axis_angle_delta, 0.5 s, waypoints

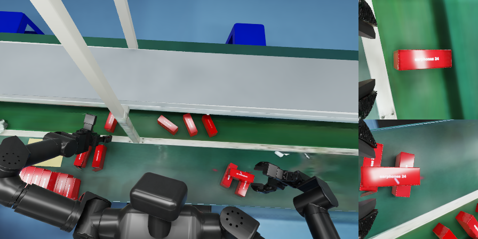R 215 -405 175, 14 48 -87, 96 -27 1, 64. L 406 376 82, 42 -9 -90, -21 -98 0, 64. Camera 71 -46 1277, 35 1 -94, 5 -100 1

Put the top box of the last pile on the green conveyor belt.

right position: 0.8 4.1 -6.6; rotation: 0.38 0.35 -0.85 1.0; gripper: 6.4
left position: 0.0 0.0 0.0; rotation: -0.31 0.91 0.28 0.1; gripper: 6.4
